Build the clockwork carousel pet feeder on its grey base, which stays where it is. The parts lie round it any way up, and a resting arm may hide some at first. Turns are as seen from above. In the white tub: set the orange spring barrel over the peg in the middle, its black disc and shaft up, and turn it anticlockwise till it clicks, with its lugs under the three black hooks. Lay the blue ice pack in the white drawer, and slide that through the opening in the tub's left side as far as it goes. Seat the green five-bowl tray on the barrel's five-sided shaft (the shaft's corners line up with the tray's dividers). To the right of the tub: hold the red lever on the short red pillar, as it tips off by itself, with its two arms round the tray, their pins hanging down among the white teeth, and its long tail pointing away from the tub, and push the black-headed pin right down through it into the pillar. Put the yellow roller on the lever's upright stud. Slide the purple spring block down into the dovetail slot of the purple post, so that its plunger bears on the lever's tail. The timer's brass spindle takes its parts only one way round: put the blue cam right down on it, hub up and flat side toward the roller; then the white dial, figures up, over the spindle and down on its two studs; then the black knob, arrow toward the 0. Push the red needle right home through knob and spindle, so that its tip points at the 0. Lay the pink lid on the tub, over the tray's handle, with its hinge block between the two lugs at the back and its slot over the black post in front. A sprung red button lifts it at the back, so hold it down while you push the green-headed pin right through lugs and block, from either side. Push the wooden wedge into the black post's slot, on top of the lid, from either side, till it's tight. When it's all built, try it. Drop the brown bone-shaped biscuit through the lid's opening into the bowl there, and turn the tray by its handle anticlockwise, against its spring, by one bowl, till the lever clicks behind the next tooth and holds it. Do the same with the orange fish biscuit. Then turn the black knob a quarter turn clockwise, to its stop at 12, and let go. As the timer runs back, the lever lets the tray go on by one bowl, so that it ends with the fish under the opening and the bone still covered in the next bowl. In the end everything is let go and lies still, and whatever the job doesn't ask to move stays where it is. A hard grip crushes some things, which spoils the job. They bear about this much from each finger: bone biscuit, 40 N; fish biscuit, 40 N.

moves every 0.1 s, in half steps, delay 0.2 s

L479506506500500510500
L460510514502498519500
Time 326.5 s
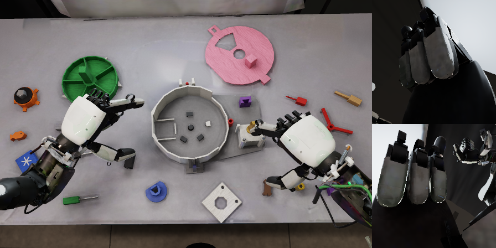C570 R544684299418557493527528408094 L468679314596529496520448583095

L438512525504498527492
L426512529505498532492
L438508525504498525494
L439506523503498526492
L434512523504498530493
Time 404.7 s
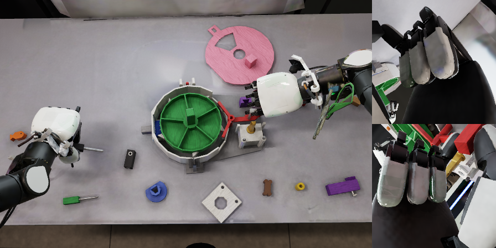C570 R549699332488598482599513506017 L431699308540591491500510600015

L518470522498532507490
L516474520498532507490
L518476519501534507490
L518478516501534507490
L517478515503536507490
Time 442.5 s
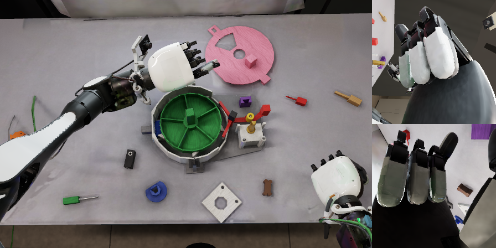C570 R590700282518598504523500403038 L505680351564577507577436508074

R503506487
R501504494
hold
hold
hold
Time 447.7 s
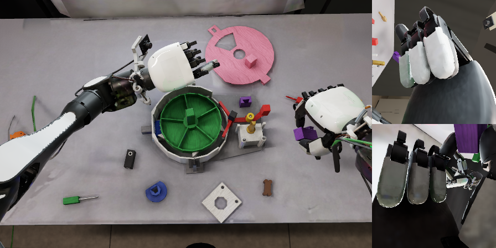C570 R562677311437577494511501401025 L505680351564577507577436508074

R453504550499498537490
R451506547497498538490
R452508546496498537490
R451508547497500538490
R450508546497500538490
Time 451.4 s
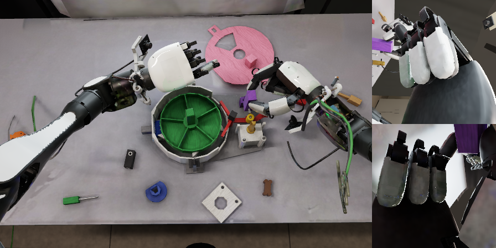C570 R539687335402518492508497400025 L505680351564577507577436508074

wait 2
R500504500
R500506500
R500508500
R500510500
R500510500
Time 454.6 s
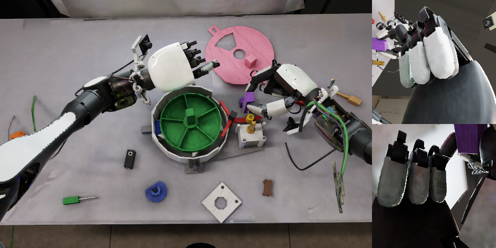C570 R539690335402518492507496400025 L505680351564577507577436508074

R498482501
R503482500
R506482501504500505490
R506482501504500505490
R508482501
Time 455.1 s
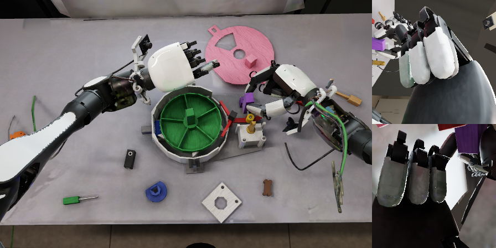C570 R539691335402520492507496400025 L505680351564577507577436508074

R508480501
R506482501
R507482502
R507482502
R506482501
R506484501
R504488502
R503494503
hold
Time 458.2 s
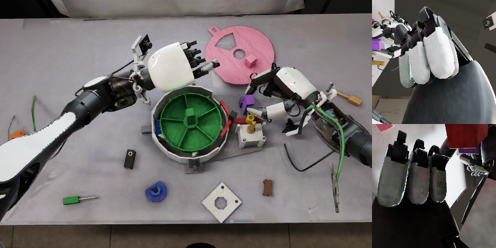C570 R539693335402517492508498400027 L505680351564577507577436508074

R501498502500500500505
R500500500500500500505
R500500500500500500505
R514498502502500499505
R528494503
R537486501502500496500
R540480501502498493500
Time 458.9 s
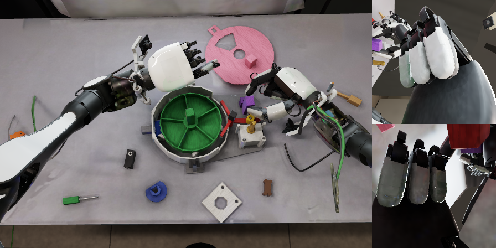C570 R541693335402516491508498400030 L505680351564577507577436508074

R527458499506498485508
R513444497508496478508
R488432482506492475511
R473432470503490472510
R459448456496488473508
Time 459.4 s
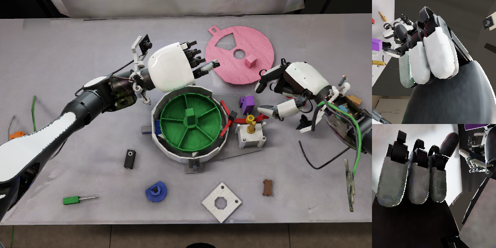C570 R545687334405529489511500401034 L505680351564577507577436508074

R453464451491488473506
R467480465493492482505
R463488463493492482505
R458498457491490476505
R460496463492490481505
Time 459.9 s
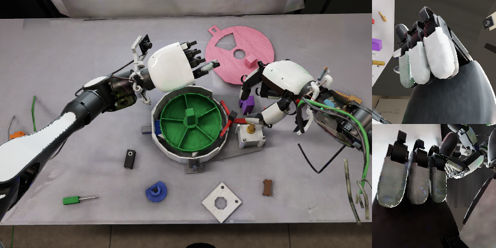C570 R535679324416549478520491402038 L505680351564577507577436508074

R453494461497490480500
R449500456499488473500
R452496459498490481500
R449496459504488479500
R448500455509486470500
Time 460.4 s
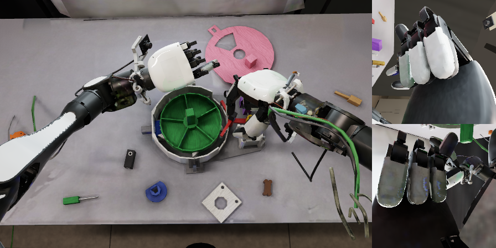C570 R524678315429562469527483405038 L505680351564577507577436508074

R443498451512482464500
R433496446512480467500
R435496447515482470500
R439498449517482471500
R440498448520482471500
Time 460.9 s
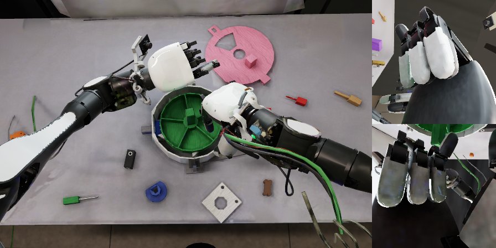C570 R513679305453582469532484407038 L505680351564577507577436508074

R438498445520482471500
R435500442523484474500
R431502440524484476500
R430504438526484479500
R429506437526486482500
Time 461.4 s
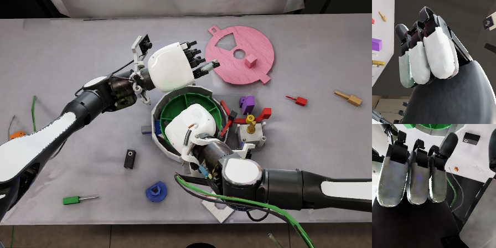C570 R501678295477596483539493408039 L505680351564577507577436508074

R434526440522488482500
R439544446518490481500
R455558457512492480500
R465556466506494485500
R476548476503494487500
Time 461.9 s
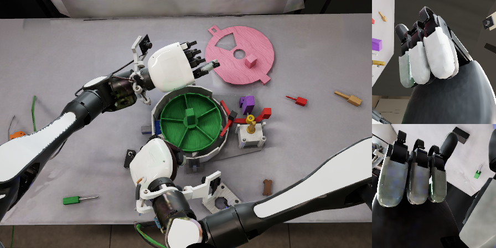C570 R490683285493600500545503411039 L505680351564577507577436508075

R485538484504496489500
R490524490502498493500
R490520490501498494500
R492518493
R495518494502500496500
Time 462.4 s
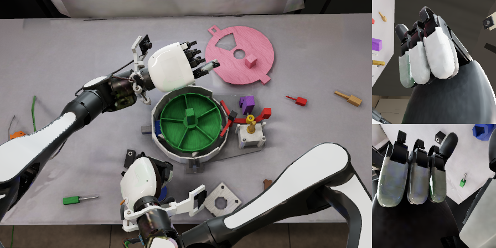C570 R486693281503600503548501412039 L505680351564577507577436508075

R498518494501500494500
R495518494501498494500
R493516495502498496500
R495516494502498496500
R496510495
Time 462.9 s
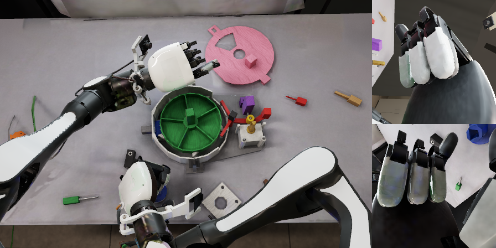C570 R485697280506600504549500413039 L505680351564577507577436508075

R497504497
hold
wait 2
R489508506500496500500
R479514512500492500500
R474524513500492500500
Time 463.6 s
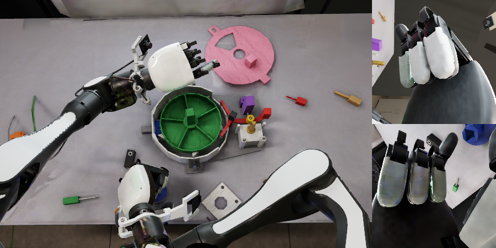C570 R484698279508600505550500413039 L505680351564577507577436508075

R478526510500492500500
R483522508500494500500
R490520503
R494520502498498501500
R497520500
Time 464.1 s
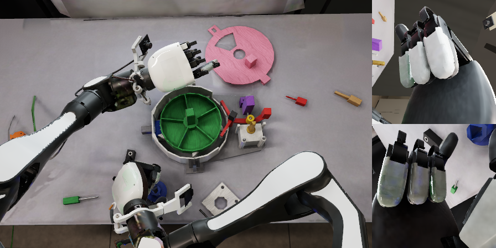C570 R480703282508600506554501416039 L505680351564577507577436508075

R498518501
R498516501
R498516501
R499514498
R499508498
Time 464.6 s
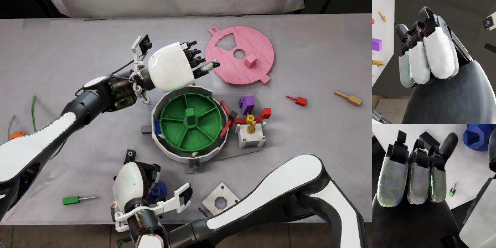C570 R480707283508600506554501416039 L505680351564577507577436508075

R499504498
R499502498500498500460
R499502498500498500460
R499502498500498500475
R499500498500500500480
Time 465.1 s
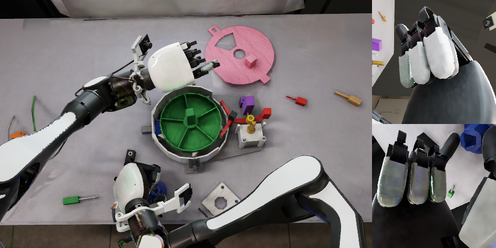C570 R480708283508600506555501416024 L505680351564577507577436508075

R502500499500500500480
R500500500500500500480
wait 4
R501484502
R504468505
R512444511500502500490
R519428521503506500490
R539418533503512500490
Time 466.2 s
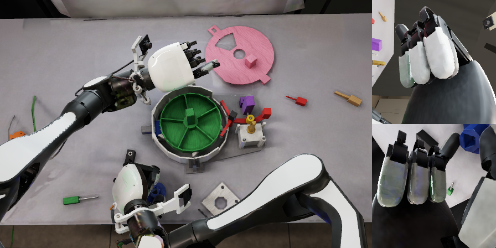C570 R480704282508600504555498417024 L505680351564577507577436508075

R553416540503514500490
R570412549503518500490
R578412553503520500490
R577428551503520500490
R572448548504518502490
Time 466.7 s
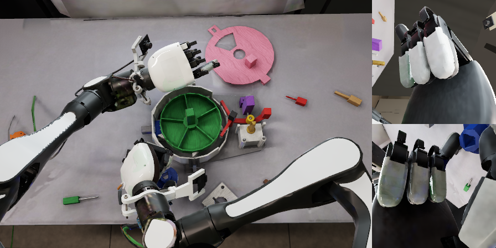C570 R491685290508600503547499412024 L505680351564577507577436508075

R563462540501516502490
R565476540500516500490
R566482544501516502490
R572488545503518500490
R573492546502518499490
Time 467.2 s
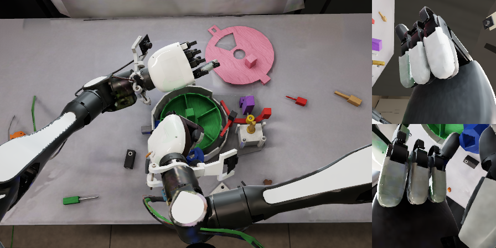C570 R504677298508600503536500407024 L505680351564577507577436508075

R573496546500518500490
R573496546501520502490
R555496533502516499490
R555496533502514499490
R557498536501514502490
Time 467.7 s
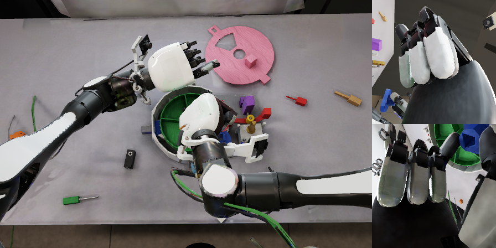C570 R521676308509600502522500403024 L505680351564577507577436508075

R567498541501516502490
R555496533500514500490
R544502526500512500490
R539506523500510500490
R535506521500508500490
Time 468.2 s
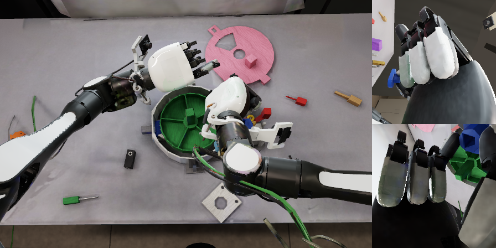C570 R531676315509600501514500401024 L505680351564577507577436508075

R535506518502508499490
R526504513502506499490
R519506511
R515508509500504500490
R515510509
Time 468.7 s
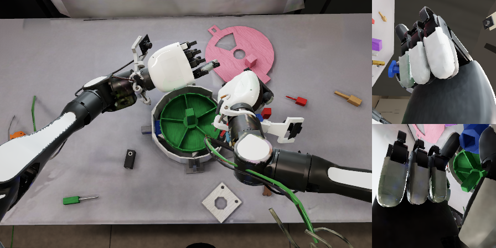C570 R537678318509600501509500400024 L505680351564577507577436508075

R513510507
R509506505
R503506503
R500508503
R500506503
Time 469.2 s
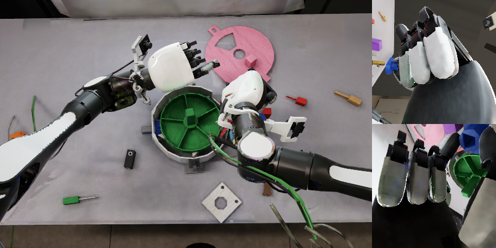C570 R540680319509600500508500400024 L505680351564577507577436508075

hold
hold
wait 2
R498502501
R498506501
R500510500
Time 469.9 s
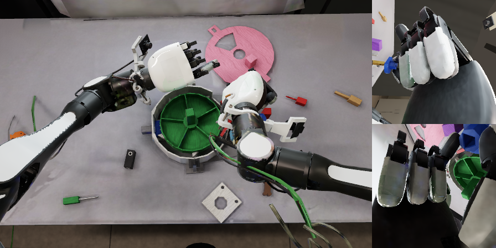C570 R540681319509600501507500400024 L505680351564577507577436508075

R501512502
R501512502
R500512500
R500512500
R500510500
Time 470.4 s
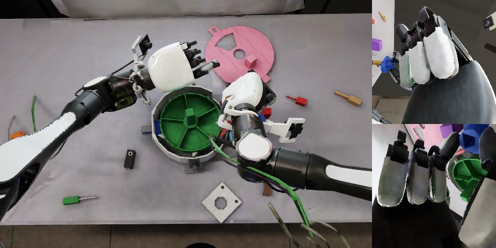C570 R540683320509600501507500400024 L505680351564577507577436508075

R500504500
hold
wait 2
R500508500
R500514500
R500522500
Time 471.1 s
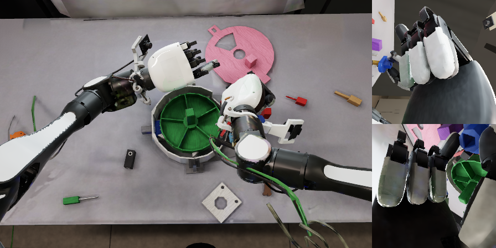C570 R540685320509600501507500400024 L505680351564577507577436508075

R500524500
R502520499
R500516497
R500516497
R500516500
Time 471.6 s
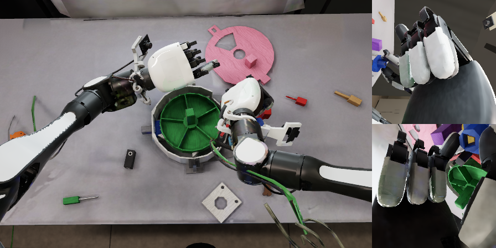C570 R540689320509600501507500400024 L505680351564577507577436508075

R502516499
R502514499
R502510499
R500508500
R500506500
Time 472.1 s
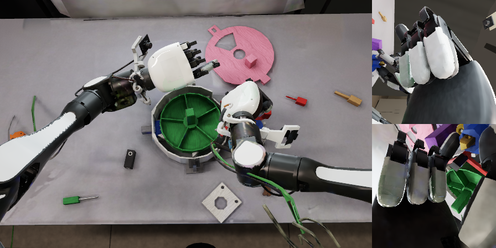C570 R540692319509600501507500400024 L505680351564577507577436508075

hold
hold
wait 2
R500506500
R500510500
R500512500500498500490
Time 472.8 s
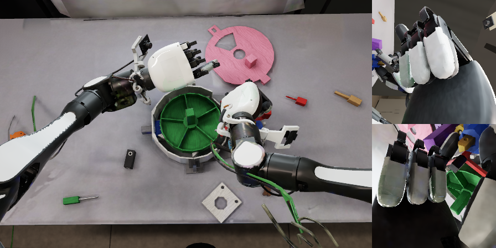C570 R540693319509600501507500400023 L505680351564577507577436508075

R498512501
R500506500
hold
hold
hold
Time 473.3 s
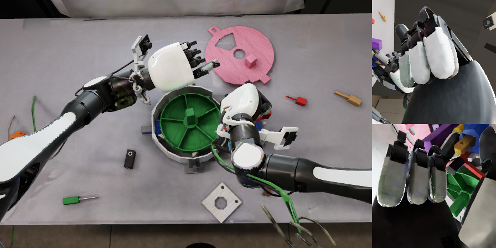C570 R540695319509600501508500400023 L505680351564577507577436508075

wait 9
R500504500500500500514
R500504500500500500514
R500504500500500500510
R500502500500500500506
R500498500500500500505
hold
hold
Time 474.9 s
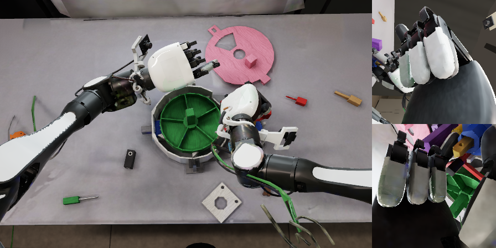C570 R540696320509600501508500400026 L505680351564577507577436508075

R500484500
R500470500
R499454498503500497500
R502446499503498495500
R504446492506494488524
R508448488508492481524
R511454481510488474540
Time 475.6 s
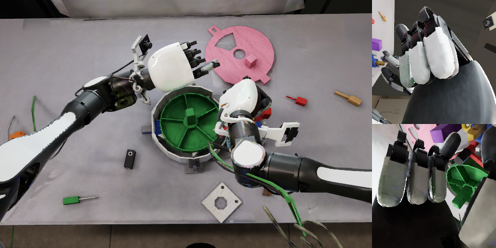C570 R539686319515599503512502401031 L505680351564577507577436508075

R508456478509484470533
R510466474511484468537
R510474474511484468528
R512486470509484467520
R511496468508484468513
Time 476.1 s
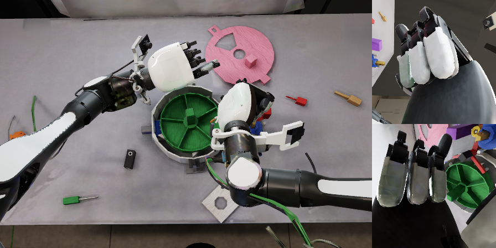C570 R543676315540590516525506403073 L505680351564577507577436508075

R513502469509484467508
R513504469509482467506
R513504469508482465505
R513504469508484465505
R515506470509484467505 L499480496498496501505
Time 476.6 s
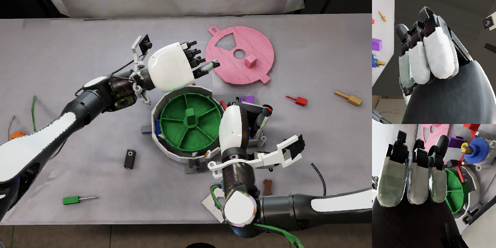C570 R547675309561573530541504409081 L505680351564577507577436508075

R515506470508484468505 L499458493498494504505
R513506472506486469500 L499434486495494507509
R513506474506486472500 L497420484496492508509
R509506480507488479500 L494430487498492507508
R514504479507488477500 L494440474493492511509
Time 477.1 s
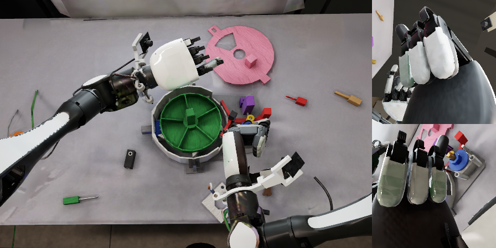C570 R550675303573551544553498415081 L507671348560580507578439513078

R517502476509486470500 L494446461488492517508
R519506472509486467500 L498472443484492525507
R519508472508486465500 L497496438486490527506
R517506473508486468500 L500520436486490527505
R517506476509488472500 L501534435484492528505
